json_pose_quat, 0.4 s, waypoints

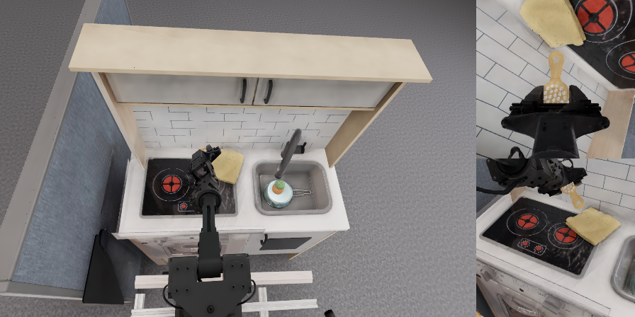R 365 27 123, 79 8 -61, -43 78 -45, 40. Camera 1 0 764, 48 -9 -87, -2 -100 9
{"arm": {"position": [0.365, 0.027, 0.123], "rotation": [0.430, -0.312, 0.840, -0.110], "gripper": 0.040}}

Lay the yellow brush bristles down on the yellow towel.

{"arm": {"position": [0.380, -0.016, 0.121], "rotation": [0.578, -0.214, 0.788, 0.019], "gripper": 0.038}}
